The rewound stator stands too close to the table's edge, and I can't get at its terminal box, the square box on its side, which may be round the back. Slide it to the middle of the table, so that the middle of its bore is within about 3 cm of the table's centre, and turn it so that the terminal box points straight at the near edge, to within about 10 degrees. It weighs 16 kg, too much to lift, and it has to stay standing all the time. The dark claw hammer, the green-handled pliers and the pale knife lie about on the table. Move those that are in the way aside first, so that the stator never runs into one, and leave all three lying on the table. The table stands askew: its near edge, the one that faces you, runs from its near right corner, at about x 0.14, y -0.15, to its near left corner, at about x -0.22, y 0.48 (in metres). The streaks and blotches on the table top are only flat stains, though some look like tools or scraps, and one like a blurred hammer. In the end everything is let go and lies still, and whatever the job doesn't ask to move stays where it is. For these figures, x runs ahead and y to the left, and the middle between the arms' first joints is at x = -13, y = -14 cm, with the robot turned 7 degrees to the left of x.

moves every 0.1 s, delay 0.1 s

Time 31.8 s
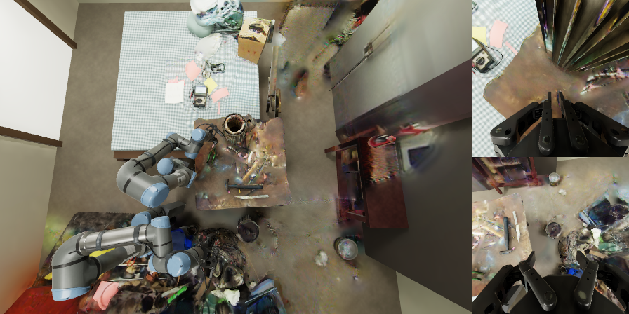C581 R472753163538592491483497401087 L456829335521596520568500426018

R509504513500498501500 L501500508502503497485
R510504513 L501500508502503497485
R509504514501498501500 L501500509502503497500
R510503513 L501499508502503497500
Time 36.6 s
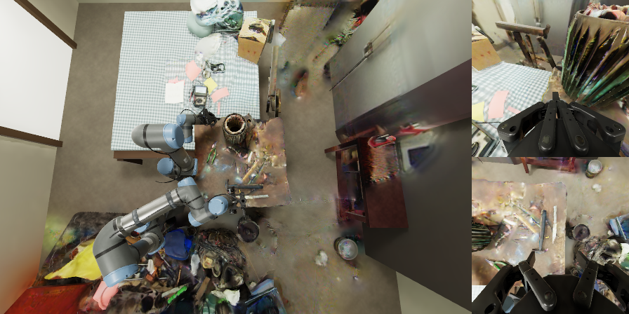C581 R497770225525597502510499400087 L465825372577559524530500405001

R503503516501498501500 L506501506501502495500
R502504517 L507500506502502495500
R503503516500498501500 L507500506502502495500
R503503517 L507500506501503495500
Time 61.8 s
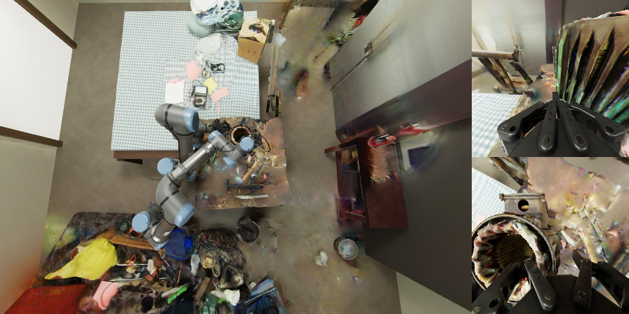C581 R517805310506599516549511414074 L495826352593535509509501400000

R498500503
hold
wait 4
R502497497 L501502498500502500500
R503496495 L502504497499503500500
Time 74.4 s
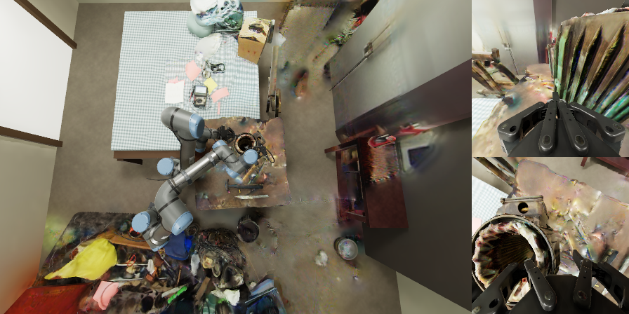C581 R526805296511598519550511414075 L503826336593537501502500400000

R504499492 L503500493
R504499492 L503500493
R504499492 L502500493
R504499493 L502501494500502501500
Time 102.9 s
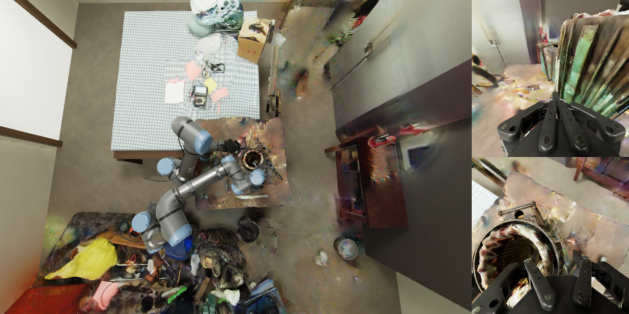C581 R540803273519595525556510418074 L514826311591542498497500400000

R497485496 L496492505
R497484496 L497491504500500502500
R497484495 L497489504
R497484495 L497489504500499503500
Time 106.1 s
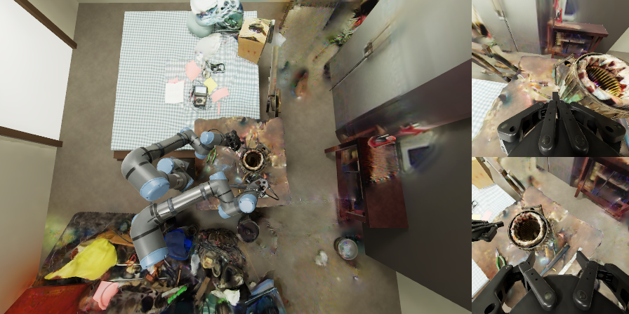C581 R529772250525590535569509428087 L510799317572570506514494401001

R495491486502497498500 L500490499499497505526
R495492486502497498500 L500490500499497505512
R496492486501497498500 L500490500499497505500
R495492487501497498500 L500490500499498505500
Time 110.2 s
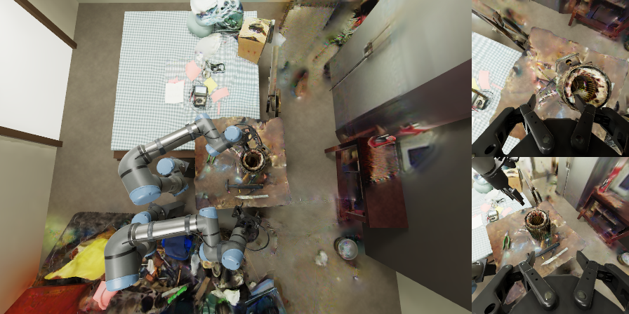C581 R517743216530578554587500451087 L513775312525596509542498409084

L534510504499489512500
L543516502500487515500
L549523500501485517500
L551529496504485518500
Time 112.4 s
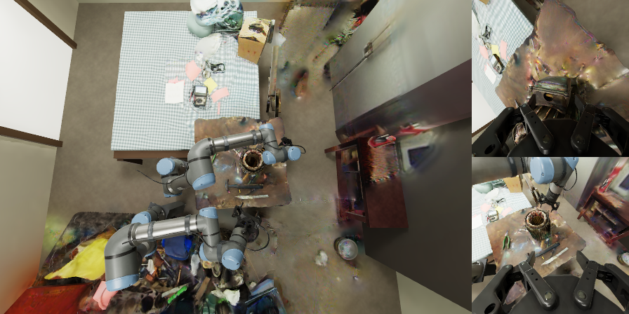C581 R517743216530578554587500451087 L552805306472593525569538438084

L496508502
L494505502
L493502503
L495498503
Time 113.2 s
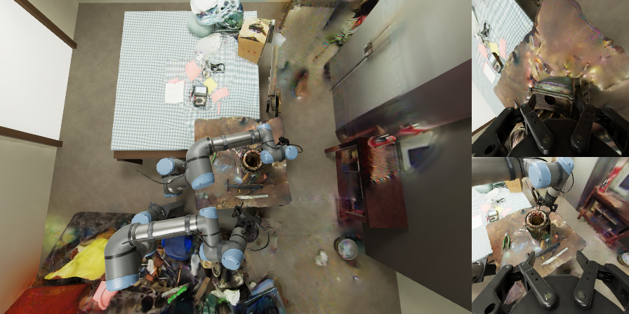C581 R517743216530578554587500451087 L549808308471592525569538439084

L499498505
L498498505
L498498506500498499500
L497498507
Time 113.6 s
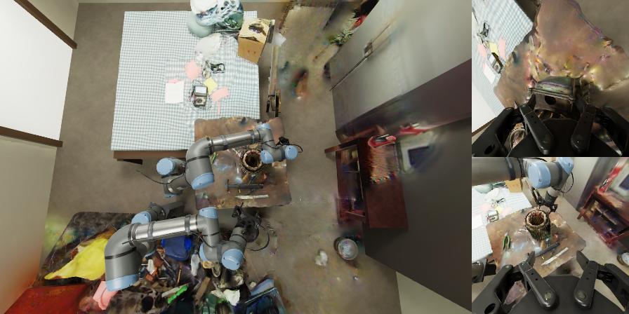C581 R517743216530578554587500451087 L549808308471593524569538438084

L496498507500497500500
L496498507
L496498507501497500500
L496499506
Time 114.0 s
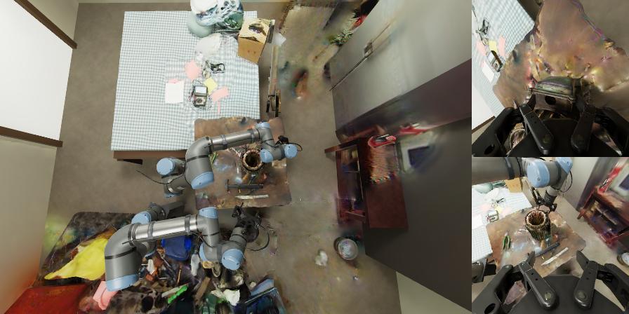C581 R517743216530578554587500451087 L549808309471593523571537440084

L496499507501497500500
L496499507
L496498507500497501500
L496499507
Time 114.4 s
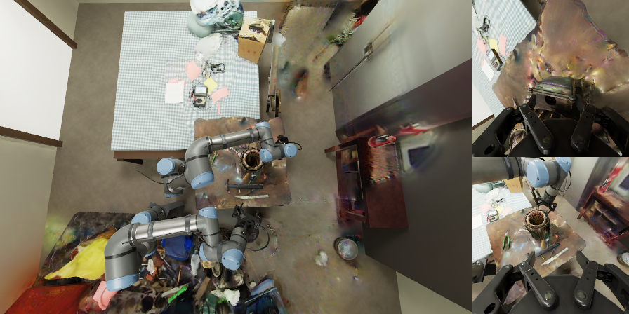C581 R517743216530578554587500451087 L548808309471593523573537442084

L495499507500497501500
L496500506501497500500
L495499506501497500500
L495499507
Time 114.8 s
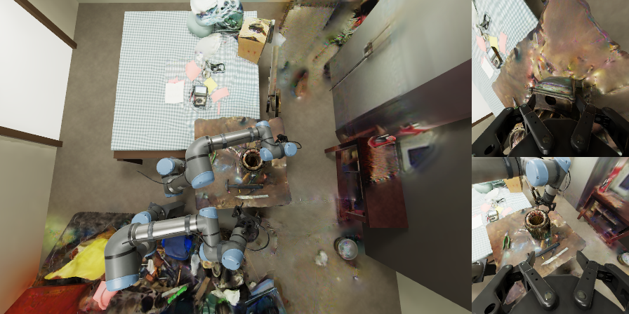C581 R517743216530578554587500451087 L547808310470593522574537444084

L495499507500498501500
L495499507500497501500
L495499506500497501500
L496499506
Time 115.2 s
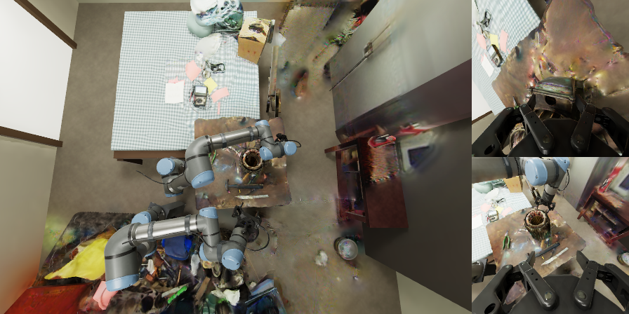C581 R517743216530578554587500451087 L547808311470593521575537446084

L496499506500498500500
L495499507500497500500
L495499507501497500500
L495499506501497501500
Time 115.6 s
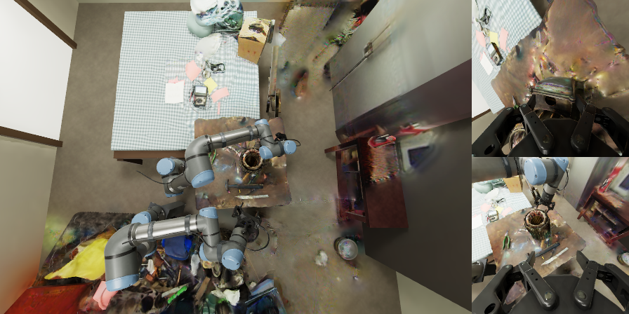C581 R517743216530578554587500451087 L546808312470593520577537448084

L495499506
L495499506500497501500
L495500506
L495500506500497500500
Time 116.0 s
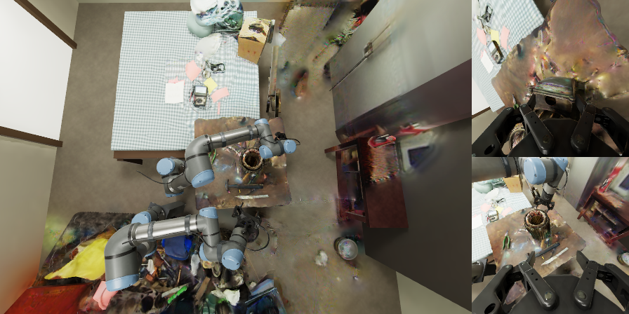C581 R517743216530578554587500451087 L545808313469593520578537450084

L495499506
L495499506500497501500
L494499506
L494499506501497501500
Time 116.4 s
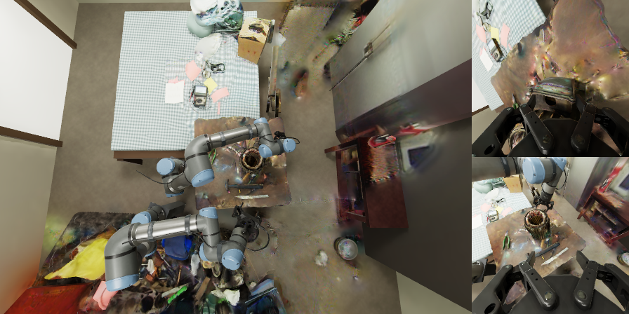C581 R517743216530578554587500451087 L545808314468593519579537452084

L495500505
L495499506500497500500
L495499506
L494499506500497501500
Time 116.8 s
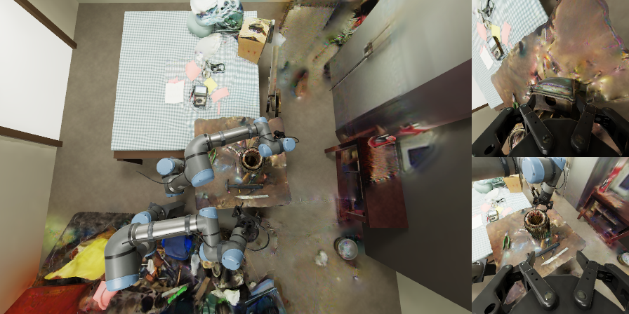C581 R517743216530578554587500451087 L544808314468593518581537454084

L494499506
L494499506501497501500
L495499505
L495499505500497500500
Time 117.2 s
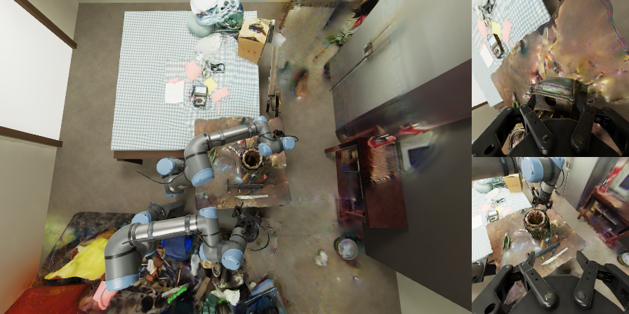C581 R517743216530578554587500451087 L543808315467593518582537456084

L494499506
L494499505500497501500
L494499506
L495499505501497501500
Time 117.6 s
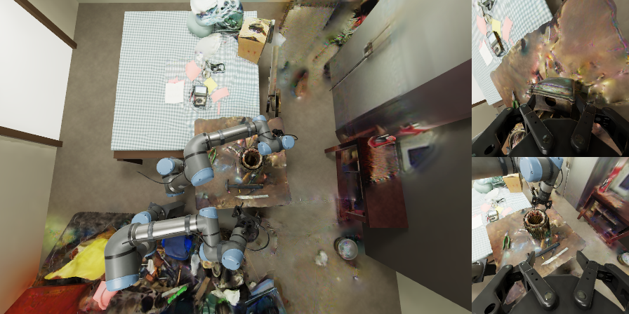C581 R517743216530578554587500451087 L542808316467593516583537458084

L495500505
L495500505500497500500
L494499506
L494499505500497501500
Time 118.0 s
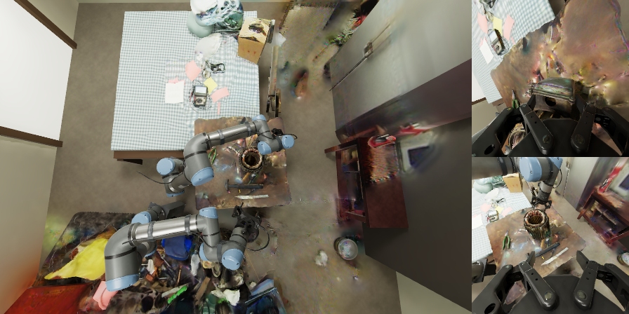C581 R517743216530578554587500451087 L541808316467593516584537460084

L494499505
L500500500500500500500
L500500500
L506500496
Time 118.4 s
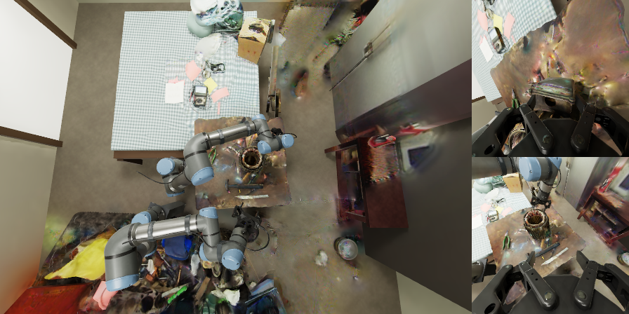C581 R517743216530578554587500451087 L541808317466593515584537461084

L509500493
L507500494
L503500498
hold
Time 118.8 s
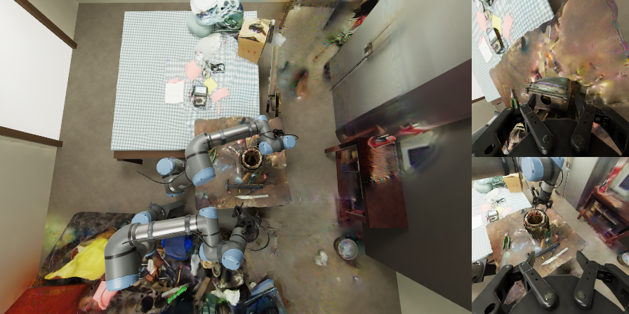C581 R517743216530578554587500451087 L543808315467593515584537461084

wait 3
L495499502500501501500
L490497503
L490497504
L495497504
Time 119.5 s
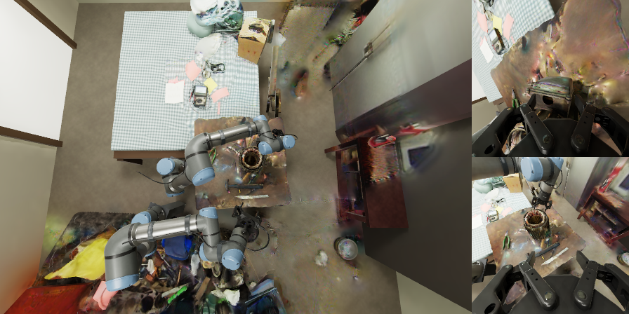C581 R517743216530578554587500451087 L541808316466593516583538460084

L499499504
L498499503
L498498503
L497498503501499500500
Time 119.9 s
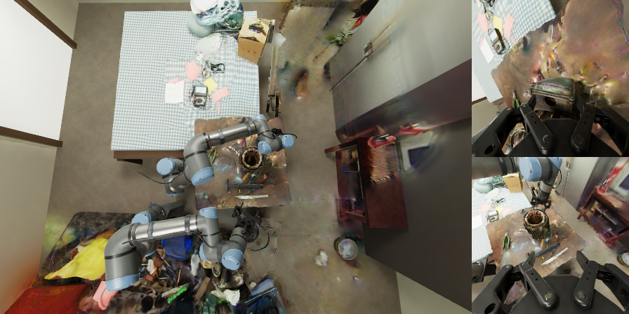C581 R517743216530578554587500451087 L541808317466593516584538460084

L496498504
L495498504501497500500
L495498505
L494498505500497500500
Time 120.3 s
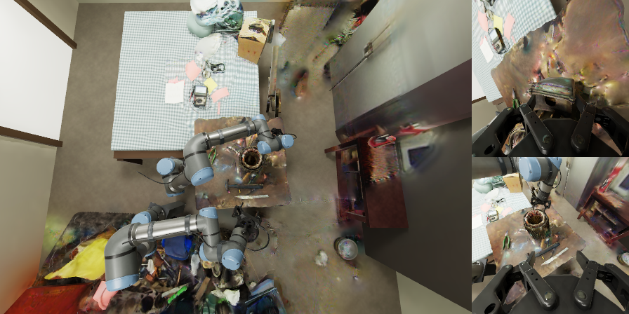C581 R517743216530578554587500451087 L541808317466593515584537461084

L495498505
L494498505500497501500
L495498504
L494498505501497501500
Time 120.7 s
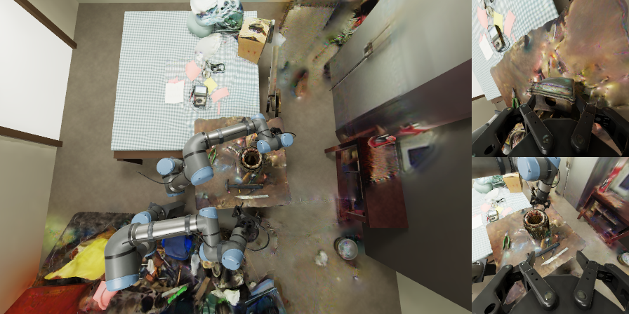C581 R517743216530578554587500451087 L540808317466593514585537463084

L500500500500500500500
L500500500
L507500496
L505501497
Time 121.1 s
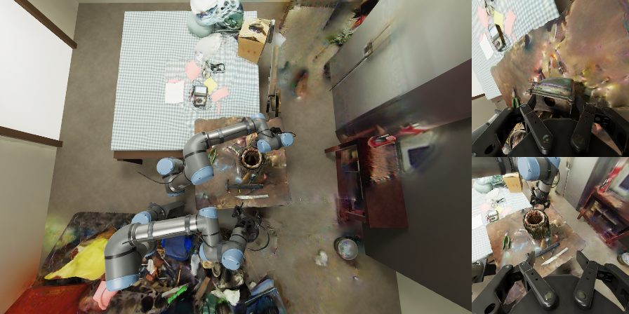C581 R517743216530578554587500451087 L540809318465593514585537463084

L503500497
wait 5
L497497500
L493495500
L494495501
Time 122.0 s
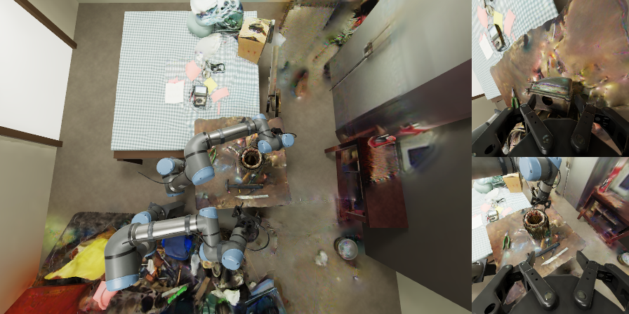C581 R517743216530578554587500451087 L540809317465593514585537463084

L496497503
L499499504
L499499504
L498499504
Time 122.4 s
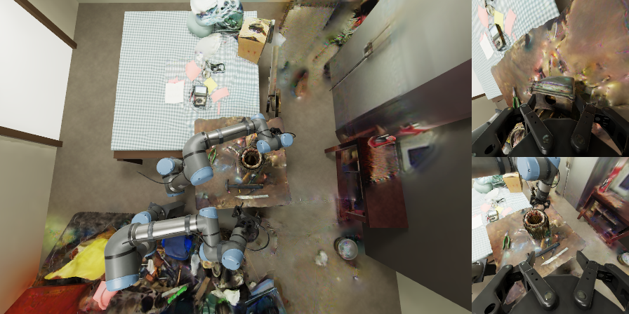C581 R517743216530578554587500451087 L539808317465593514585537463084

L497499504501499500500
L497499504501498500500
L496499505
L495499505501497500500
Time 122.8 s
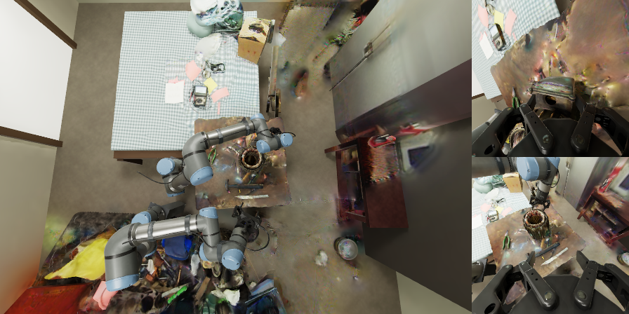C581 R517743216530578554587500451087 L539808317466593514586537464084

L495499505
L495499505500497500500
L495499504
L495499504500498501500
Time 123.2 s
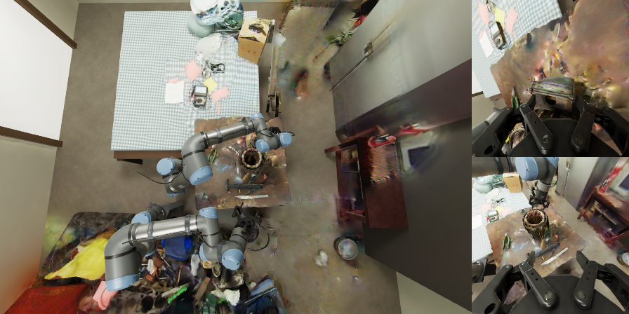C581 R517743216530578554587500451087 L538808318466593513587536467084

L495499504501498501500
L495499504501497501500
L495500504
L495500505500497501500
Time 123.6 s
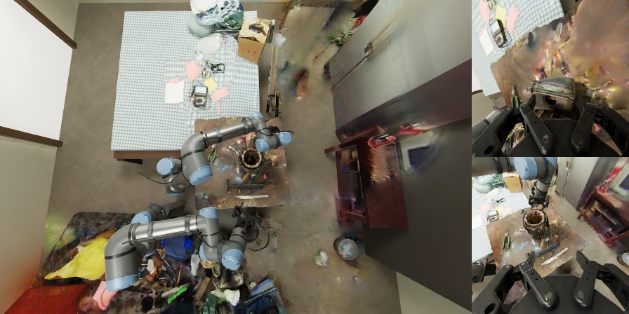C581 R517743216530578554587500451087 L537808318466593513588537469084

L494500505
L494500504500497501500
L495500504
L495500504500498501500
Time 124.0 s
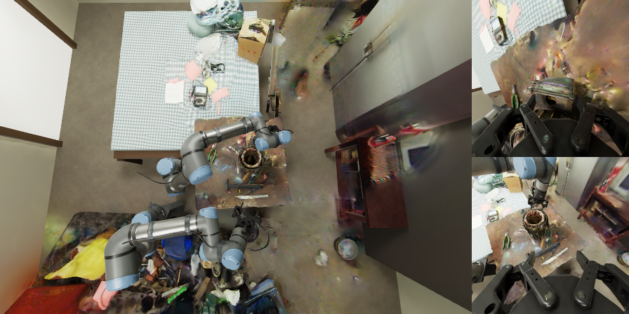C581 R517743216530578554587500451087 L536808319465593512588537471084

L494500504500498501500
L494500504
L494500504500497501500
L495500503
